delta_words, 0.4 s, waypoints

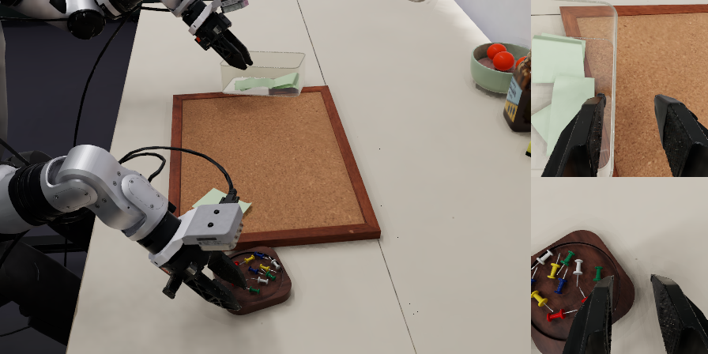R -40 530 421, 70 70 -17, -23 0 -97, 27. L -42 483 902, 71 64 -31, -19 -26 -95, 35. Camera 571, -1 64 77, 100 1 0

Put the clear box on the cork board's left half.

R left 2 down 4 away 2 tipleft 1 open 1 L right 9 up 16 away 2 tipright 4 open 1
